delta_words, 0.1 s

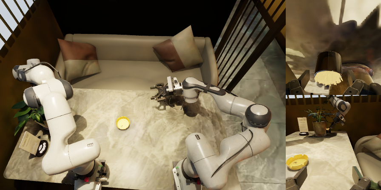R 70 1022 678, -97 23 -1, -1 0 100, 88. L -726 1117 610, 8 76 -64, 99 0 12, 79. Camera 1165, 1 84 54, 100 -1 0

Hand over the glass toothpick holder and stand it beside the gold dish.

R right 0 L right 3 down 3 near 10 tipaway 0 open 1
